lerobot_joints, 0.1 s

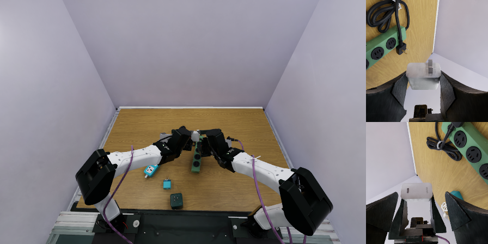R joints 36 81 47 1 18 108, 361 -72 169, 83 21 -52, -53 -2 -85, 83. L joints -49 98 65 -3 -30 -116, 375 -24 169, 84 -18 -51, 52 -2 85, 53. Camera -122 -21 828, 67 5 -74, 3 -100 -3
{"right_j1.pos": 35.7, "right_j2.pos": 81.4, "right_j3.pos": 47.2, "right_j4.pos": 1.0, "right_j5.pos": 18.1, "right_j6.pos": 108.1, "right_grip.pos": 100, "left_j1.pos": -48.6, "left_j2.pos": 97.9, "left_j3.pos": 65.1, "left_j4.pos": -3.4, "left_j5.pos": -30.1, "left_j6.pos": -115.5, "left_grip.pos": 64}

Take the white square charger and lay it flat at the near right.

{"right_j1.pos": 34.9, "right_j2.pos": 83.3, "right_j3.pos": 48.5, "right_j4.pos": 3.2, "right_j5.pos": 17.6, "right_j6.pos": 106.5, "right_grip.pos": 100, "left_j1.pos": -48.6, "left_j2.pos": 97.9, "left_j3.pos": 65.2, "left_j4.pos": -3.4, "left_j5.pos": -30.1, "left_j6.pos": -115.5, "left_grip.pos": 48}
